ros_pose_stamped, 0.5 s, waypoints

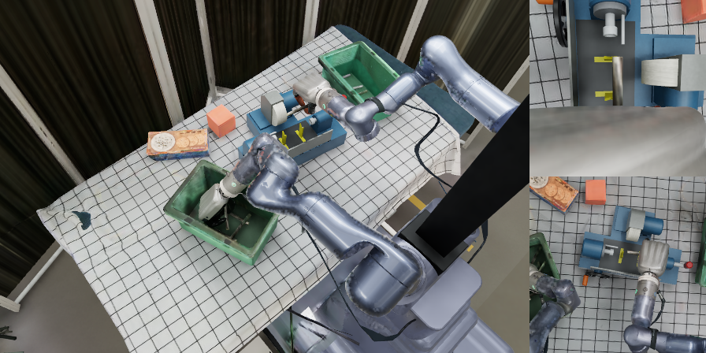R 508 -107 199, 15 15 -98, 98 -18 12, 8, tips -10 98 110, -28 109 139, -27 72 89, -41 85 76, -54 84 63. L 439 249 50, -12 -39 -91, 52 76 -39, 9, tips -1 102 105, 17 116 133, 22 85 85, 38 88 75, 62 88 84. Camera -26 490 1081, 41 -34 -85, -63 -77 0
right_pose: {position: {x: 0.5076, y: -0.1068, z: 0.1991}, orientation: {x: -0.760, y: -0.642, z: -0.105, w: 0.011}}
right_gripper: {position: 0.0082}
right_thumb: {thumb_x: -0.0101, thumb_y: 0.0983, thumb_z: 0.1097}
right_index: {index_x: -0.0277, index_y: 0.1086, index_z: 0.1392}
right_middle: {middle_x: -0.0272, middle_y: 0.0717, middle_z: 0.0886}
right_ring: {ring_x: -0.0411, ring_y: 0.0845, ring_z: 0.0763}
right_little: {little_x: -0.0543, little_y: 0.0839, little_z: 0.0628}
left_pose: {position: {x: 0.4394, y: 0.2494, z: 0.0496}, orientation: {x: -0.280, y: -0.937, z: 0.209, w: 0.001}}
left_gripper: {position: 0.0088}
left_thumb: {thumb_x: -0.0008, thumb_y: 0.1017, thumb_z: 0.1051}
left_index: {index_x: 0.0173, index_y: 0.1159, index_z: 0.1331}
left_middle: {middle_x: 0.0220, middle_y: 0.0851, middle_z: 0.0848}
left_ring: {ring_x: 0.0376, ring_y: 0.0882, ring_z: 0.0750}
left_little: {little_x: 0.0621, little_y: 0.0880, little_z: 0.0843}

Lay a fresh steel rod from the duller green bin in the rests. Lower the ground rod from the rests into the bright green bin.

right_pose: {position: {x: 0.5077, y: -0.1066, z: 0.1988}, orientation: {x: -0.760, y: -0.642, z: -0.105, w: 0.011}}
right_gripper: {position: 0.0000}
right_thumb: {thumb_x: -0.0102, thumb_y: 0.0983, thumb_z: 0.1098}
right_index: {index_x: -0.0278, index_y: 0.1093, index_z: 0.1395}
left_pose: {position: {x: 0.4381, y: 0.2678, z: 0.1307}, orientation: {x: -0.528, y: -0.837, z: 0.142, w: 0.024}}
left_gripper: {position: 0.0000}
left_thumb: {thumb_x: -0.0008, thumb_y: 0.1017, thumb_z: 0.1053}
left_middle: {middle_x: 0.0219, middle_y: 0.0851, middle_z: 0.0848}
left_little: {little_x: 0.0621, little_y: 0.0880, little_z: 0.0844}
